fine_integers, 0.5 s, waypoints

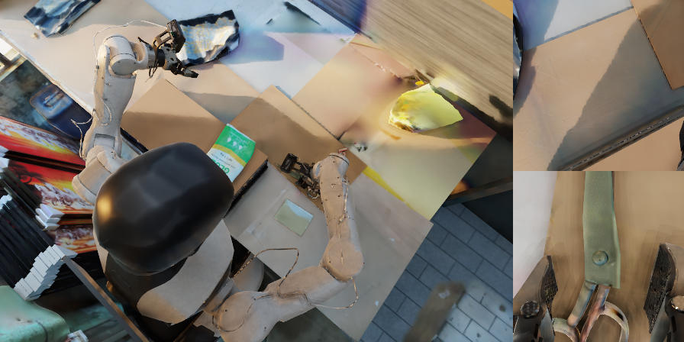R 474 -94 14, -9 33 -94, 97 25 0, 65. L 458 449 269, 75 -30 -58, -38 -93 -1, 120. Camera 125 -174 1198, 20 19 -96, 68 -73 0
47417,-9416,1448,-17485,-22463,-3084,6470,45758,44906,26908,26027,-5155,13386,12020

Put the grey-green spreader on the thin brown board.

47408,-9466,1346,-17485,-22463,-3084,9988,45758,44906,26908,26027,-5155,13386,12020
